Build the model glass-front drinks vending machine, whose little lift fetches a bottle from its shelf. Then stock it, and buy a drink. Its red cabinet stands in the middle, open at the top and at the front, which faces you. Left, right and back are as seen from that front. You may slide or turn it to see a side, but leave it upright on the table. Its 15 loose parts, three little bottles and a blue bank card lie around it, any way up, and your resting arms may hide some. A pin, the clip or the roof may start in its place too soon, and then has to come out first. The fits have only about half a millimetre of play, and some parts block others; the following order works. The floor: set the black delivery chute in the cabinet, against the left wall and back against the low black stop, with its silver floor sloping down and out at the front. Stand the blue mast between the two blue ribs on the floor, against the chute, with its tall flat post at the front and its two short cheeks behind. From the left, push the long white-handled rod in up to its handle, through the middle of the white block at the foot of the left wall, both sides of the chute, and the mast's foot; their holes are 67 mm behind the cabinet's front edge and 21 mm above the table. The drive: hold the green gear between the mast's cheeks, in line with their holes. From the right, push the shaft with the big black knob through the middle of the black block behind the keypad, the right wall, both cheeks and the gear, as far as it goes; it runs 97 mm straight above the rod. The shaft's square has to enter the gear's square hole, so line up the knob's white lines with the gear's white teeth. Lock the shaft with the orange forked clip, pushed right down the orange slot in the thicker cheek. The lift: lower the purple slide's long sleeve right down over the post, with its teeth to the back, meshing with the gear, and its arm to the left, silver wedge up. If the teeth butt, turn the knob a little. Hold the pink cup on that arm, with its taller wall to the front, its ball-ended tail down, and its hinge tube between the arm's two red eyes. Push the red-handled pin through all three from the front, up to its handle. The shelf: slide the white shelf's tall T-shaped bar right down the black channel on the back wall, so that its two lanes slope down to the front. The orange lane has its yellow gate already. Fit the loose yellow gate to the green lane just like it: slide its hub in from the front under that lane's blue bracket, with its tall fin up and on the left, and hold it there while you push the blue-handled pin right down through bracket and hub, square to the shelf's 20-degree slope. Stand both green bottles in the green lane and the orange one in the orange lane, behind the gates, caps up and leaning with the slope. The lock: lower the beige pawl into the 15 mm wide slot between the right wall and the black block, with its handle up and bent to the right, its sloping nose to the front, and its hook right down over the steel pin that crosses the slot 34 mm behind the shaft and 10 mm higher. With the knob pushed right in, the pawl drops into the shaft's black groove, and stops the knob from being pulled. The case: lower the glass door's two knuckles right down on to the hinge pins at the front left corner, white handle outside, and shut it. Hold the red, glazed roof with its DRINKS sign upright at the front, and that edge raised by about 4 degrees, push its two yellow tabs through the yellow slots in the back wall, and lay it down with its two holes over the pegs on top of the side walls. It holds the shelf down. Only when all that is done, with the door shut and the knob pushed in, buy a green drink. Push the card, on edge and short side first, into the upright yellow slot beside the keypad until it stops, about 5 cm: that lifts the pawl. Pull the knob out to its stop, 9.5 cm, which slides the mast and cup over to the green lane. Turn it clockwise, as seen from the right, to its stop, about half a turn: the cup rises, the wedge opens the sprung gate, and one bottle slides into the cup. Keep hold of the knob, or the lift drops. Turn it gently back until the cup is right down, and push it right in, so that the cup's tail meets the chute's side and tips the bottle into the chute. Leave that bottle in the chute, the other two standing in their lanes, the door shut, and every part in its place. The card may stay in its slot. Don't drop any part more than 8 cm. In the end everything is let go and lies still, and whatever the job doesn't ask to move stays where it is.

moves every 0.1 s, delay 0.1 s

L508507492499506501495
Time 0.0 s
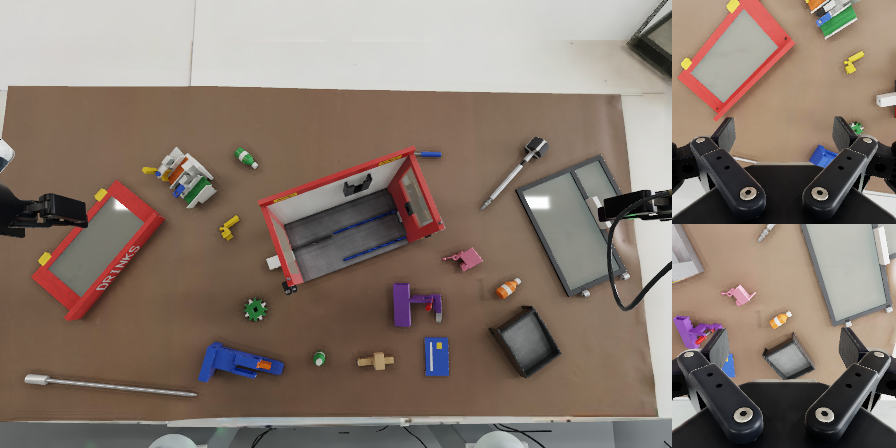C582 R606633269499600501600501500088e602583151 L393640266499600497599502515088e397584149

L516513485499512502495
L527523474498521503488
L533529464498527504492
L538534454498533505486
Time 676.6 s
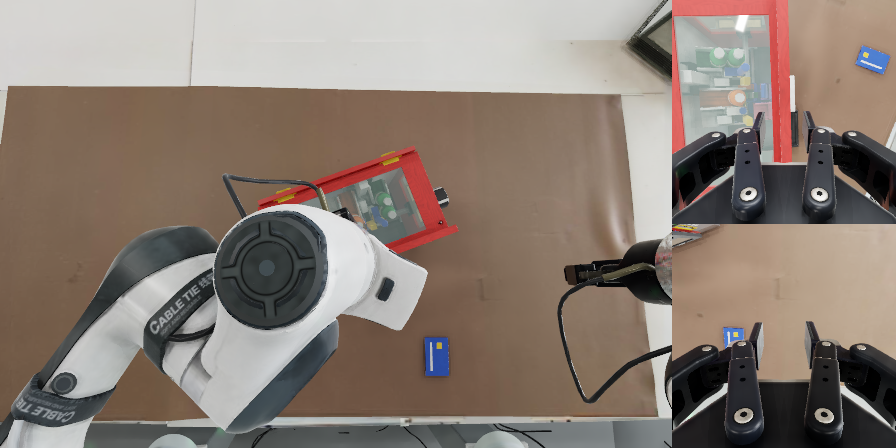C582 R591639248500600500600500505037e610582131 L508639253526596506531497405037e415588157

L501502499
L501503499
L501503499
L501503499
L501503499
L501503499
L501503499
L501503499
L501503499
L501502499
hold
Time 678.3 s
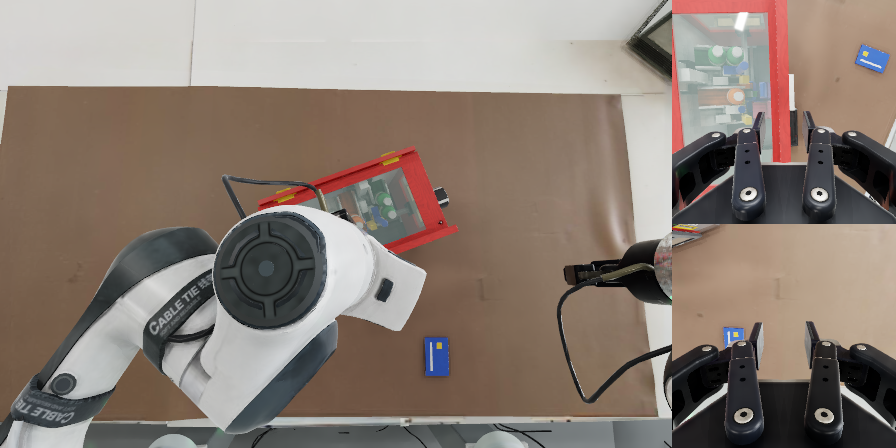C582 R591640248500600500600500505040e610582130 L507639253525597505532497405037e414588156

R480544472501501500506 L437499491497479503500
R476552462502501500511 L422498487496474504500
R474556455502501500506 L413498484496471504500
R474559451502502501510 L407499484496469505500
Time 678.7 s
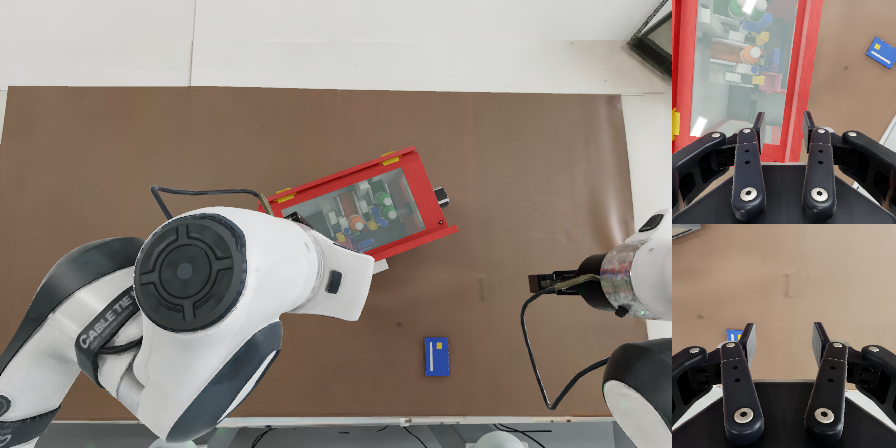C582 R584654243500600498600500504052e611582128 L491639253523597506549494413037e408585150

R474561450503502501505 L405500484497469506500
R475561451503502501509 L405502484497469507500
R475561452503502501505 L407502484497469508500
R474561453502502501509 L408502485497469508500
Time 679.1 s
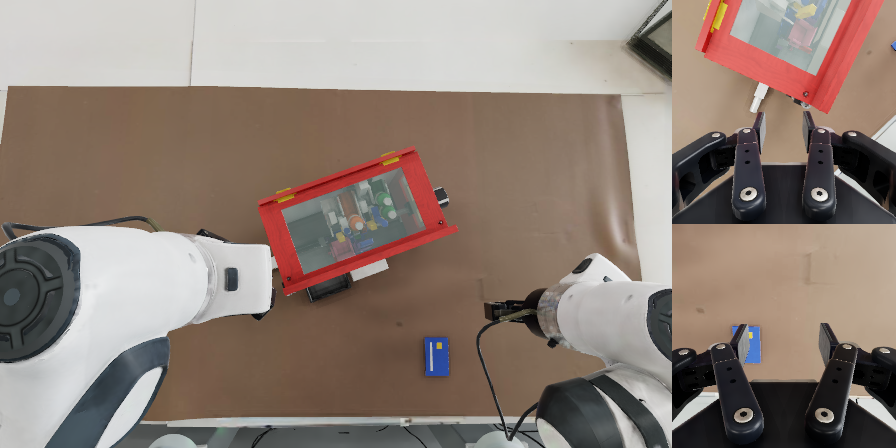C582 R575675230501600499600499502063e613583120 L461639248517598505575491434037e398583137

R474560454502502501505 L409501486497469508500
R473560455502503501510 L409501487497469508500
R472560455502503502506 L408500487497469508500
R473555458502503503506 L408500487497468508500
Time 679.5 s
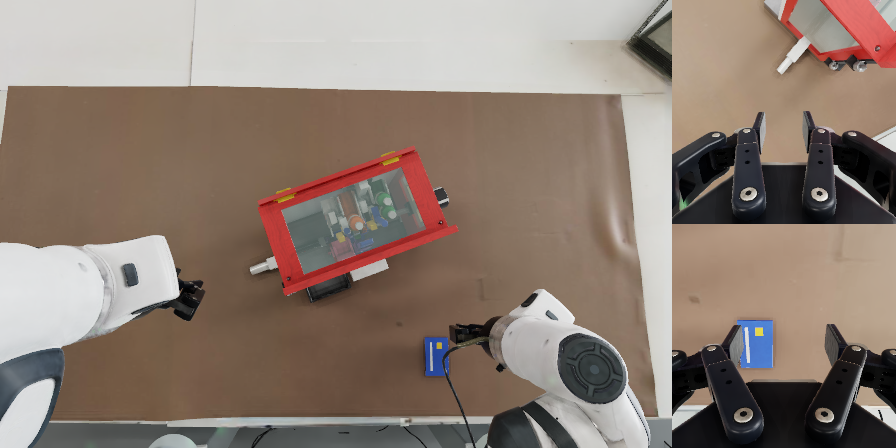C582 R567695218502600501600498501074e613584118 L435640245511599504591491459037e392583129

R475551461501503503500 L409499487497468508500
R478542467500503503500 L414499488497470508500e502502480
R481537472500503502500 L419498488497472508500e504502484
R486524482499503502500 L429498490497475508500
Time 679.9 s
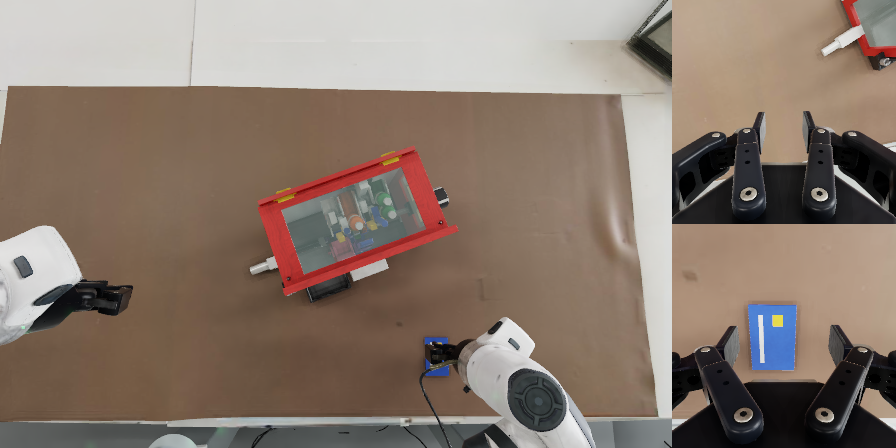C582 R561707209502600502600498500074e612584118 L413640242508600502598493483037e390584123

R491514490499503502500 L438498492498478508500
R494506495499502502500 L459497494499484507500
R496502498499502502500 L476497496500490506500
R496501498 L487496497500494506500
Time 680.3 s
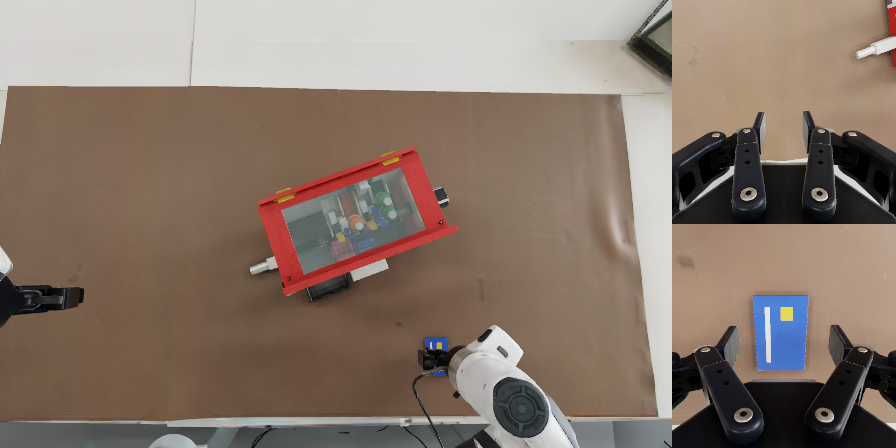C582 R559712206502600502600498499074e611583119 L398641240505600500600495501037e391584122

R496501497 L491496497500495506500
R496501498 L491496497500496506500
R496501498 L491496498500496506500
R496501498 L491496498501496506500
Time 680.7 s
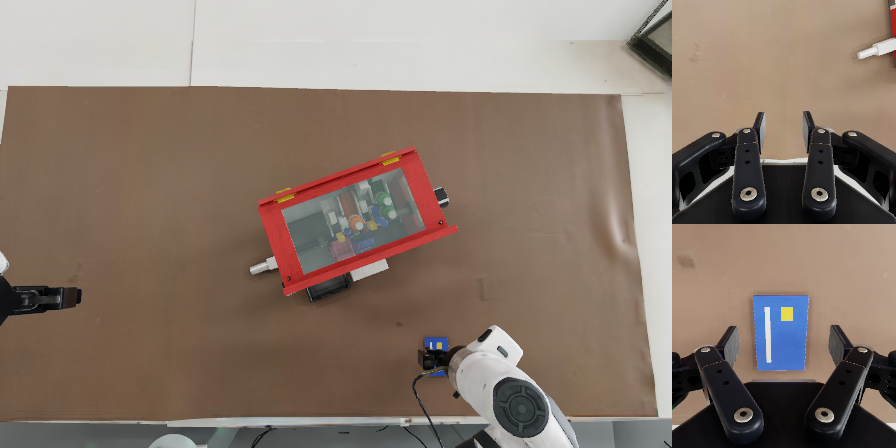C582 R559712206502600502600499499074e611583119 L397641240505600499600495502037e391584121

R496501498 L491496499501496506500
R496501498 L491496499501496506500
R497501498 L491496499501496506500
R498501499 L491496499501496506500
L491496499501496506500
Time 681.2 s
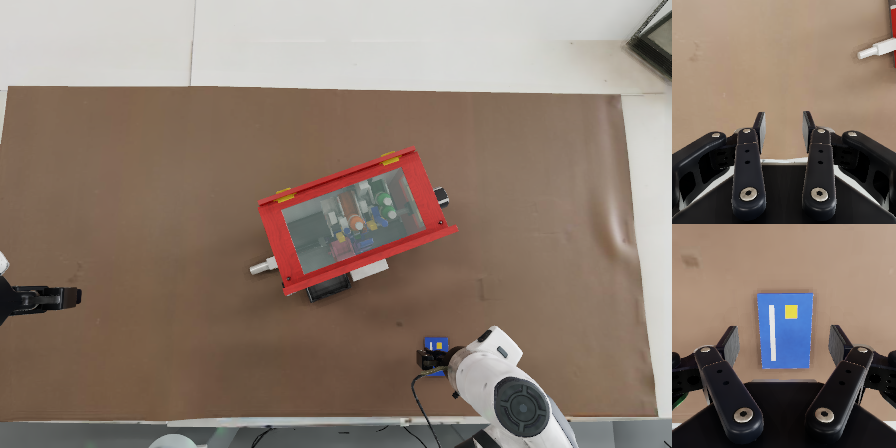C582 R558712206500600502600500498074e611583119 L397641240505600499600495503037e391584121

L493496499501497505500
L496496499501498503500
L497497499
L497498499
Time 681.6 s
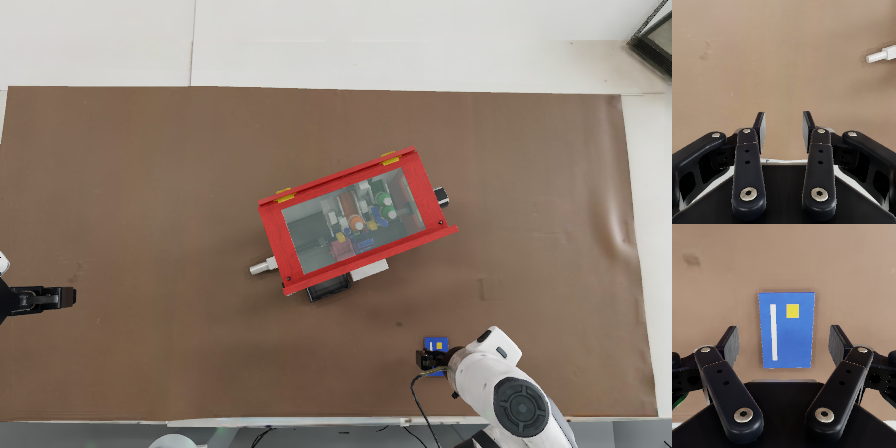C582 R558712205500600502600500498074e611583119 L395640240501600500600499505037e391584121

L497499499
R502501500 L497500499
L498500499
hold
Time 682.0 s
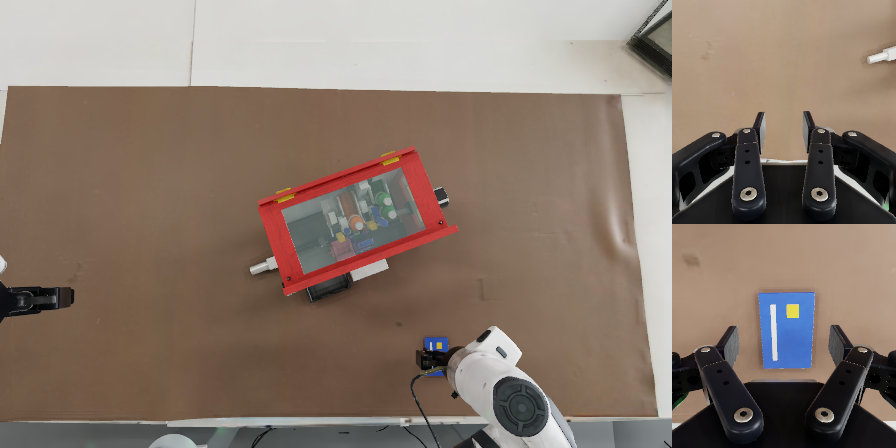C582 R558712205500600502600500497074e611583120 L395640240501600500600499506037e391584121

hold
hold
R501503500
R501505500
R501507500
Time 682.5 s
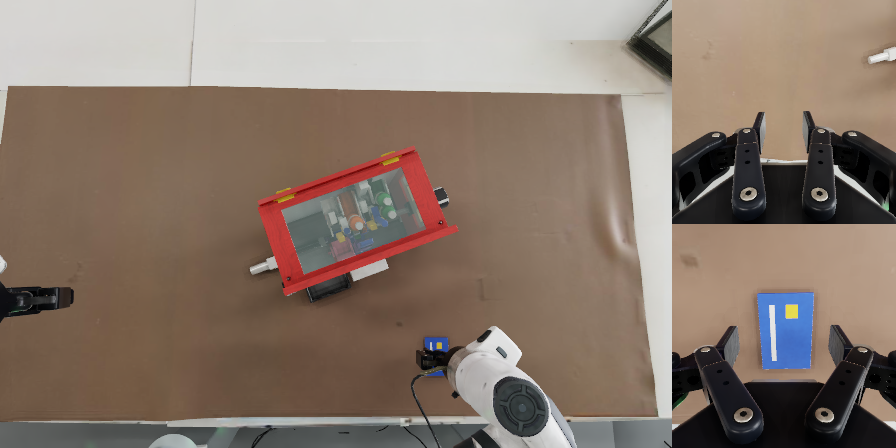C582 R558713205500600502600500497074e610583120 L395640240500600500600500506037e391584121

R501509500
R501510500
R501509500
R501509501
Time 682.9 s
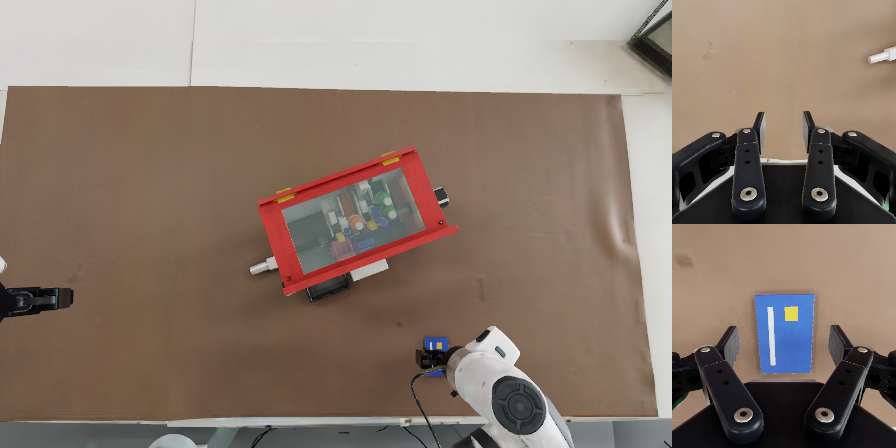C582 R558715205500600502600500497074e609583121 L395640240500600500600500506037e392584121

R501509501500500500500
R501508501
R501509500
R500509500
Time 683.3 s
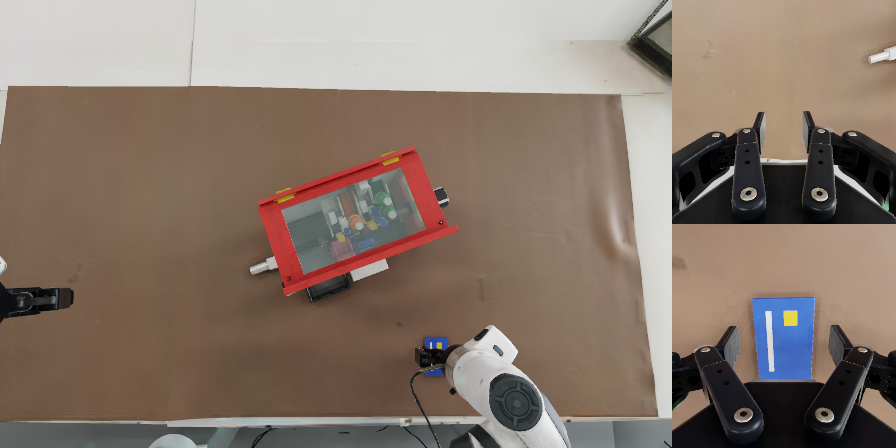C582 R558718205500600502600500497074e608582123 L395640240500600500600500506037e392584120

R500508500
R500509500
R500509501
R500509501
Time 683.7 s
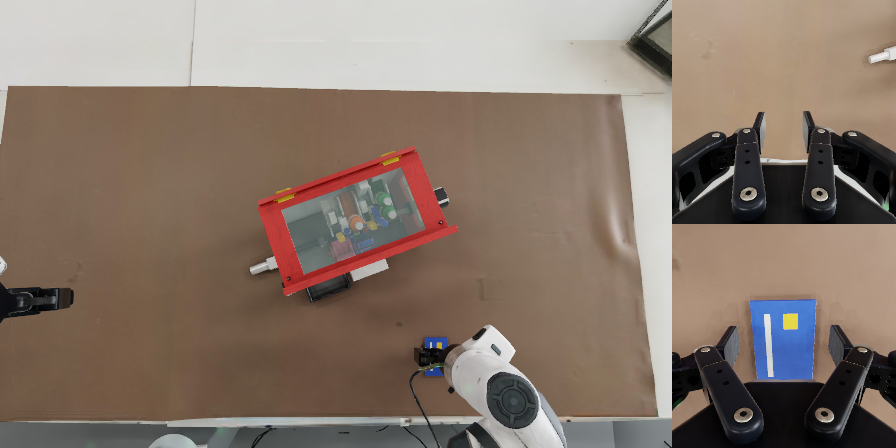C582 R558720205500600502600501497074e607582125 L395640240500600500600500506037e392584120

R500509501
R500510501
R500509500
R500506500
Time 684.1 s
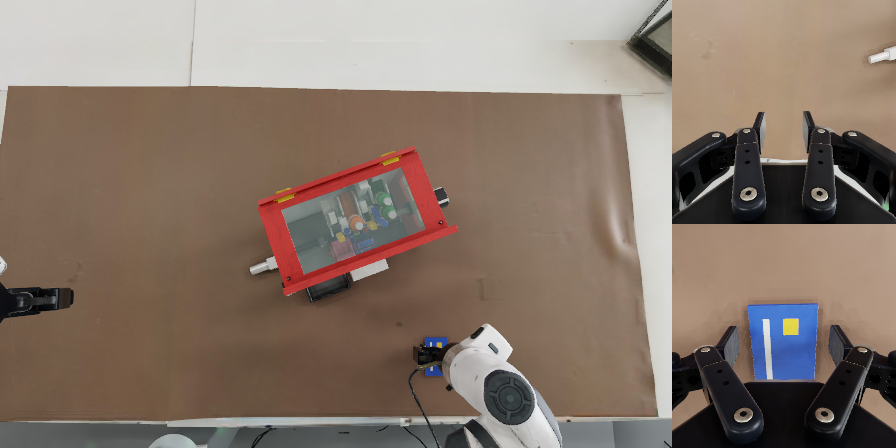C582 R558723206499600502600501496074e605582128 L395640240500600500600500506037e392584120

R500503500
hold
hold
hold
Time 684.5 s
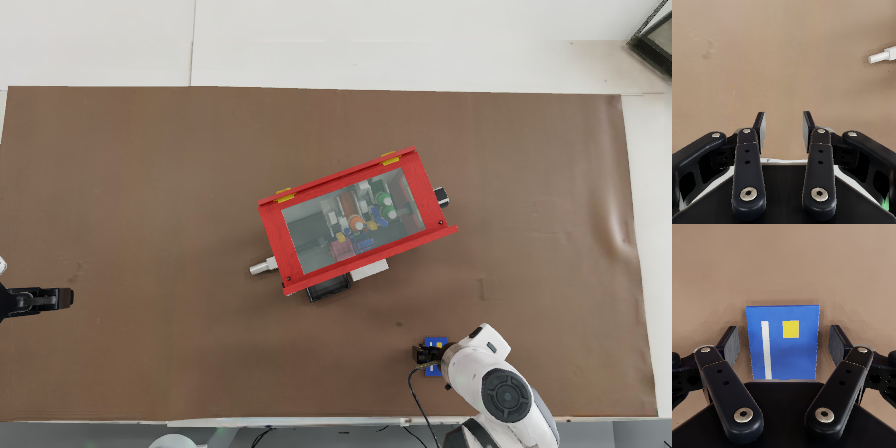C582 R558724205500600502600500497074e604582129 L395640240500600500600500506037e392584120

R500499501500500500460
R500499501500500500460
R500499501500500500460
R500502499500500499460
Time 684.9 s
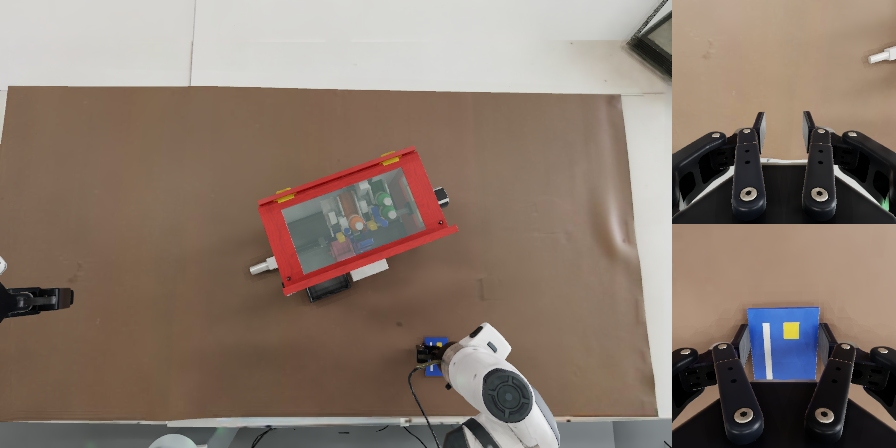C582 R558723206499600502600501496056e605582129 L395640240500600500600500506037e392584120

R501500497499499499460
R501500497499500499460
R501500498499500499460
R501500498
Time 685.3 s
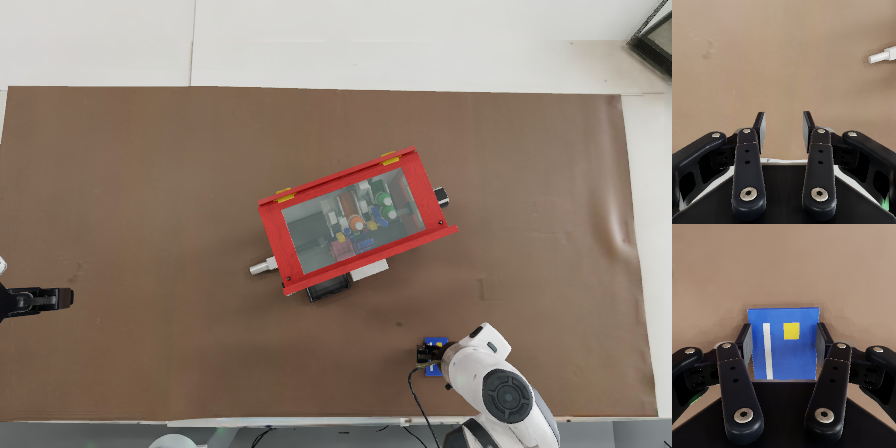C582 R558723206500600502600501497053e604582129 L395640240500600500600500506037e392584120

R501500498
R501500498
R501500498
R501500498
R502500498
R502500498
R502500498
R502500498
R502500498
R502500498
R501500498
R501500498
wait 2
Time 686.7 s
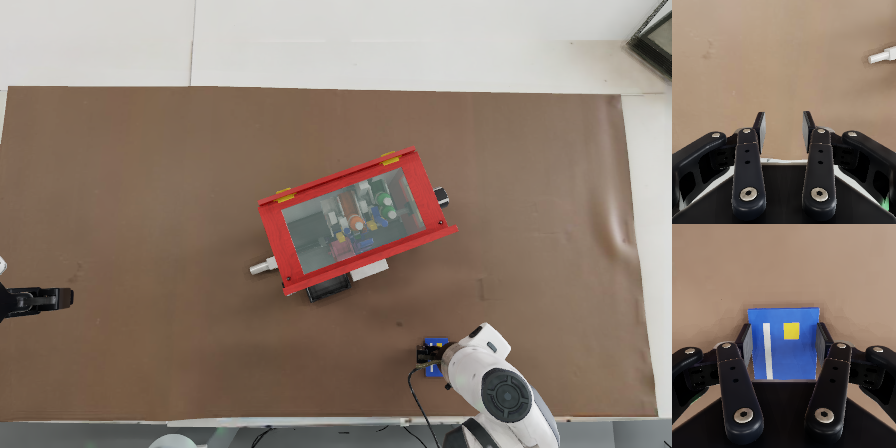C582 R558723206500600502600500497053e605582128 L395640240500600500600500506037e392584120

R500486499 L512495498500503499500
R500472499 L524491496500505497500
R490453502505498504490 L540484493499509495500
R478436507511496508490 L553479490499511492500
R465423509517493512490 L566473488498514489500
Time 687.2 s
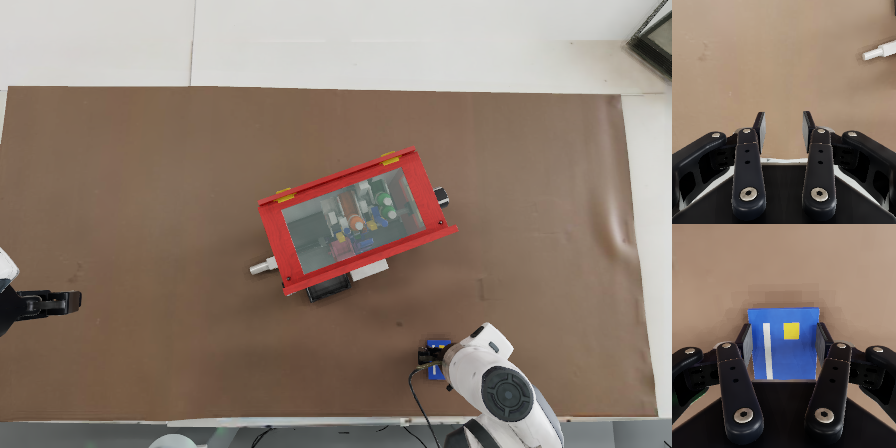C582 R558716206501600502600499497053e608583122 L402637238501600501600499501037e392584120

R456417506520491515490 L573469487498516487500
R451414505521490517490 L576467487498518487494
R450414504521489517490 L577467487498519487494
R450415505521489517490 L577467487498519487493
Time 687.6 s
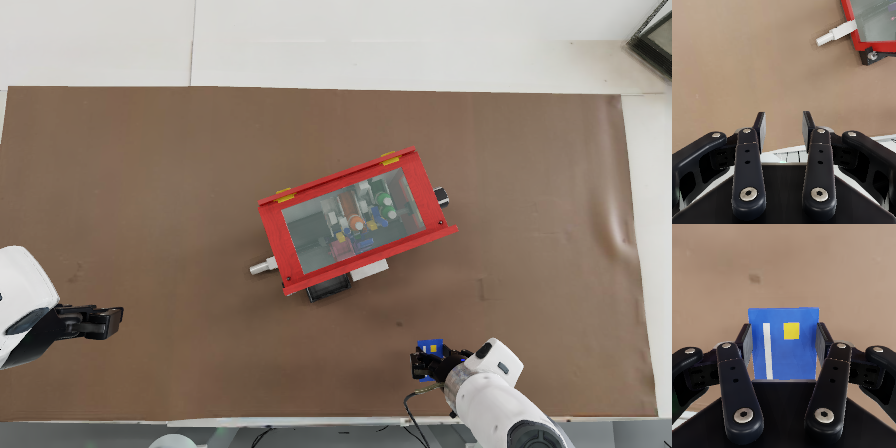C582 R547697209489598518599510505053e617587109 L421630234510600500599490489034e391585119

R450416506521488517490 L578467488497519486500
R449416508521488518490 L578467490497519486500
R448417509521488518490 L578468492497520487500
R448416509521489518490 L579469494496520488495
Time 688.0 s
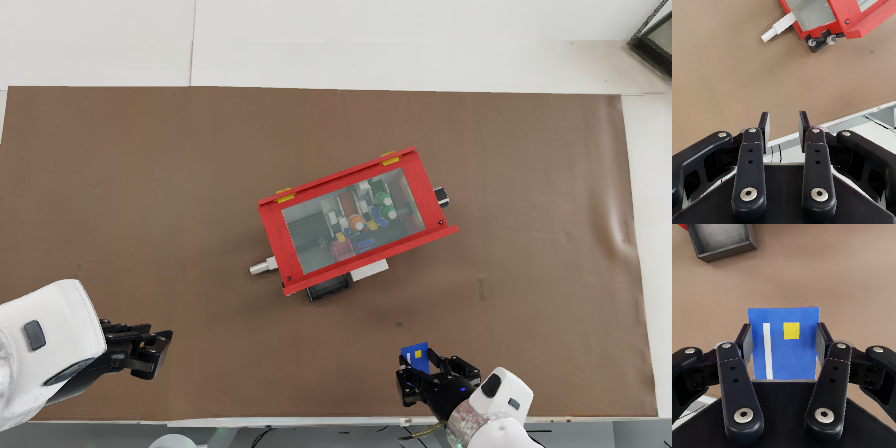C582 R533674211474590535596521519053e625592101 L442621228521598498594479473030e391584120

R448416509521489518490 L580469495496520488495
R448415508521488518490 L581469496496520488494
R449415508521488517490 L581469496496521488500
R450414507520488517490 L576470496496520489500
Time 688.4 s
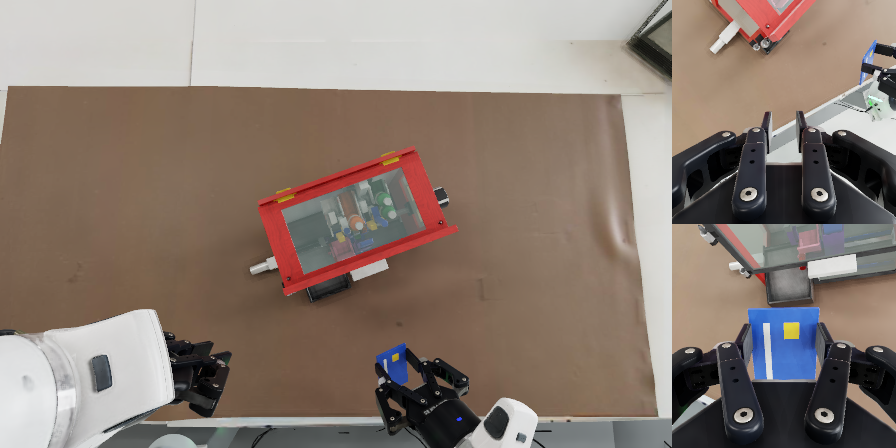C582 R519652214457576549590529534053e628594100 L464613224530595494586470458024e393584126

R449414508520489517490 L572472497496519489500
R451419509519489516490 L562475498496516490500
R451424510518490516490 L555478499496515491500
R456435510515491514490 L538484501497511494500
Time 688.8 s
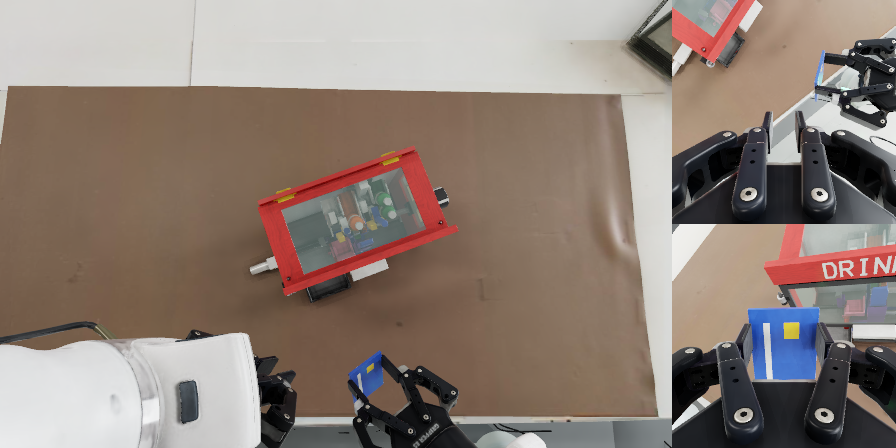C582 R505626216440556557580533550053e628593102 L484605220538592488575462446023e398583134

R460443510513492512490 L525489503497509496500
R472460508509494509490 L515493504497507497500
R482473507506496506490 L511494504497506497500
R490482505503498505490 L510495504497505497500
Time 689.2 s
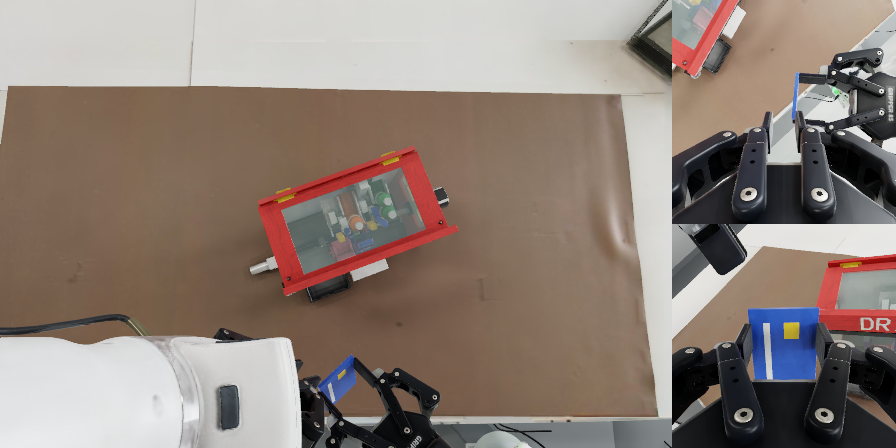C582 R497616217434547559575534558053e626590106 L488604220538591486573461444023e400583137

R494485504502498504490 L510496503497505497500
R495485503502498504490 L510496503497505497500
R495486503502498504490 L510497503497505497500
R495486503502499504490 L510497503497505497500
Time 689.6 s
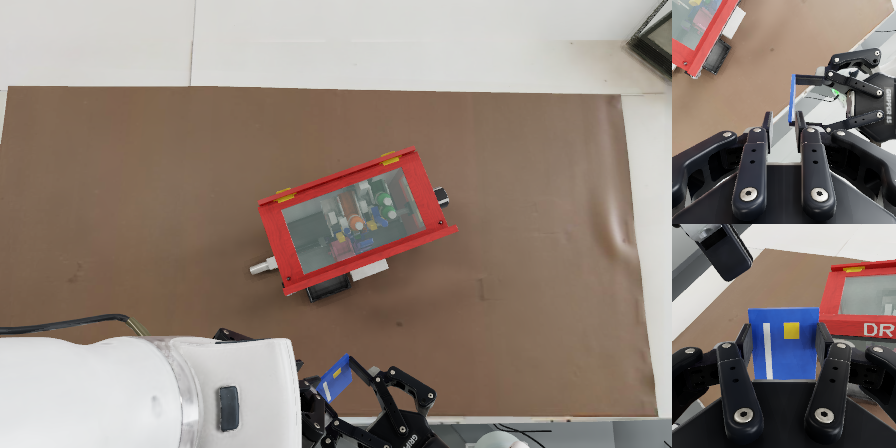C582 R496615218433546559574533558053e625590107 L488604220538591487573461444023e400583137

R496486503502499504490 L510497503497505497500
R496486503502499504490 L510497503497505497500
R496487503502499504490 L510497503497505497500
R496487503502499504490 L508497505497504497500
R496487503502499504490 L506498505498502498500
R496487503502499504490 L503498504
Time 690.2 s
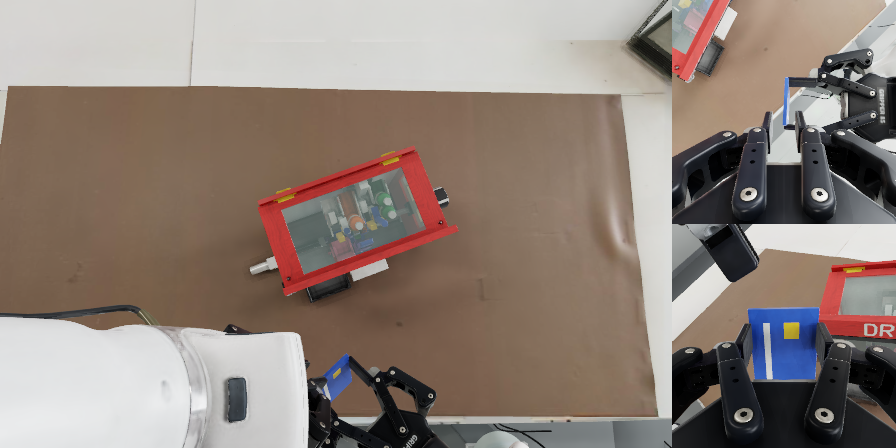C582 R496615217433546559574533558053e625590107 L490603221540590483570459442023e401583139

R496487503502499504490 L501498501
R496489503502499504490 L500497498
R497492503501499503490 L500497498
R497496502 L500498498
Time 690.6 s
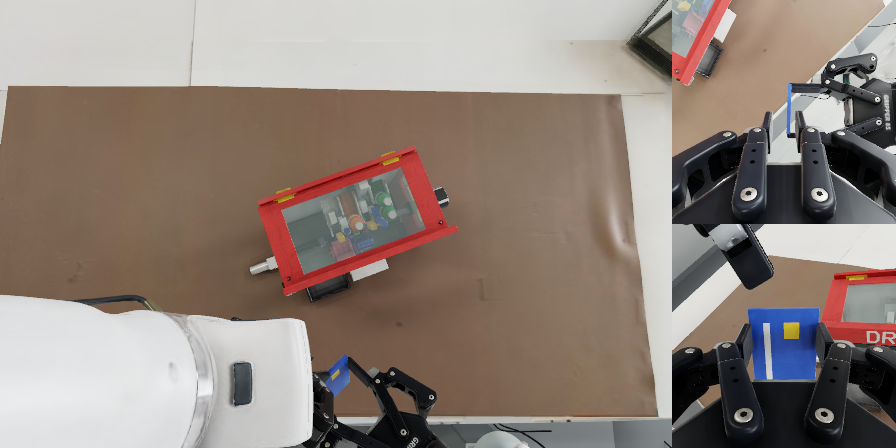C582 R495612218432543559573534559053e625589107 L491603222540590483570458442023e402583141

R498498501 L500498498
R498498501 L500499498
L500499498
L500499498
L500499498
L500499498
L499499499
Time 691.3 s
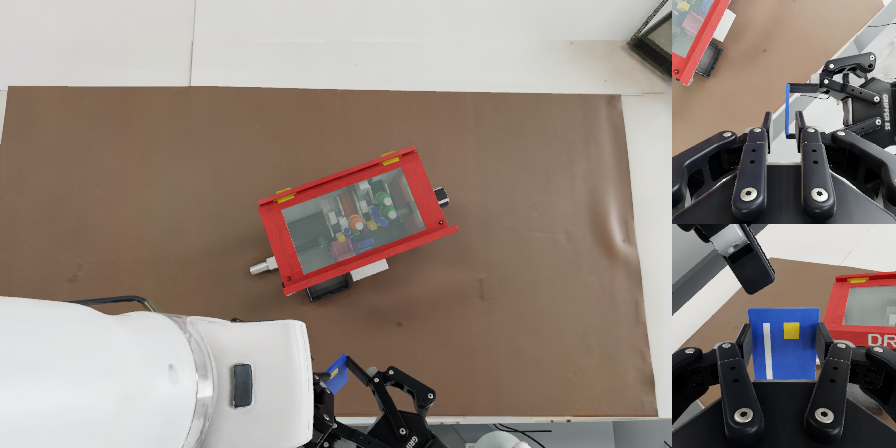C582 R495612218432543559573534559053e625589108 L491603221540590483570458442023e402583141

hold
hold
hold
hold
